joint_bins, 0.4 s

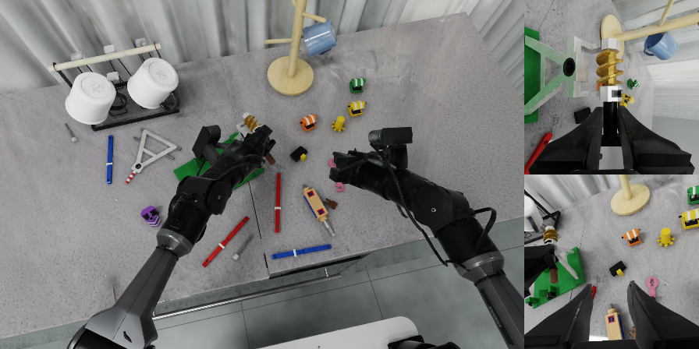R joints 0 80 -61 38 27 -15, 399 -216 161, 74 33 -59, 8 -91 -40, 35. L joints -37 118 -101 -20 17 -57, 485 -69 133, 64 -59 -49, 19 -50 84, 13. Camera 141 -2 759, 39 -7 -92, -20 -98 -1

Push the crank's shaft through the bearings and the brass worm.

128 126 129 122 130 146 86 127 127 129 125 131 131 73
